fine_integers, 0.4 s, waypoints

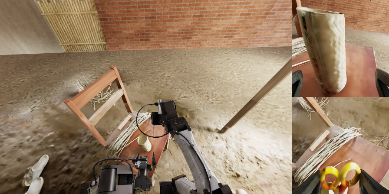R 332 -121 284, 63 31 -71, 19 -95 -25, 51. L 185 -53 81, 98 -18 -5, -17 -98 14, 98. Camera -53 -64 881, 68 0 -74, -3 -100 -2
33218,-12055,28372,-26468,-1242,-10063,5086,18468,-5296,8136,21293,-344,19978,9776

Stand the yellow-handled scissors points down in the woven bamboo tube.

28019,-6737,34311,-22284,-6341,-14520,4581,18466,-5309,8133,21293,-349,19975,9818
